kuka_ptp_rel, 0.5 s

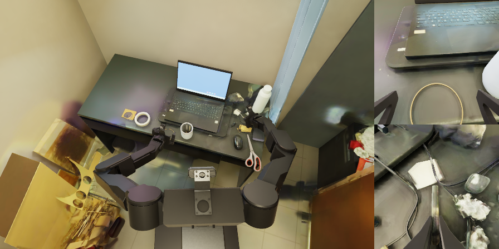R joints -55 35 81 -33 -69 24 16, 614 -345 14, 59 29 -76, 44 -90 0, 9. L joints 40 -40 -78 87 64 26 -4, 518 172 54, 81 -33 -48, -38 -93 0, 99. Camera -118 44 1298, 48 0 -88, -2 -100 -1

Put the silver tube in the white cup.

R: PTP_REL {A1 0.00, A2 0.00, A3 0.01, A4 0.00, A5 0.00, A6 -0.09, A7 -0.01}
R: GRIP(2.8)
L: PTP_REL {A1 -0.80, A2 1.20, A3 -0.06, A4 -2.95, A5 -0.20, A6 -1.38, A7 1.31}
L: GRIP(99.8)
